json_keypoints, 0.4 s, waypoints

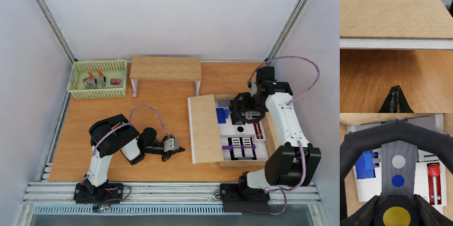R 311 -324 188, 32 -1 -95, -10 -99 -2, 36. L 177 -49 39, 2 -96 -28, -100 -2 1, 0. Camera -167 3 961, 50 0 -86, 0 -100 0
{"right": {"points": [272.7, -322.8, 301.6, 314.2, -296.3, 188.6, 308.7, -351.9, 187.4]}, "left": {"points": [174.4, 66.0, 73.4, 166.7, -49.3, 39.4, 186.7, -48.9, 39.2]}}

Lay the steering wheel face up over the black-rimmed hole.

{"right": {"points": [249.2, -322.7, 281.0, 282.8, -308.2, 164.9, 274.2, -347.7, 164.5]}, "left": {"points": [174.2, 66.0, 73.3, 166.6, -49.3, 39.3, 186.6, -48.8, 39.1]}}
